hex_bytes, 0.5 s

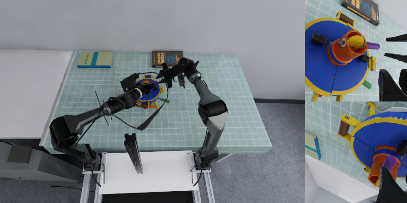R 50 736 598, -58 80 19, 24 38 -89, 24. L -17 696 517, 37 58 73, 82 -57 4, 18. Camera 968, 1 85 52, 100 -2 0

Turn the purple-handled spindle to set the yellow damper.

7E692476479F89D721AEF8C36FD7ED89B825866D52
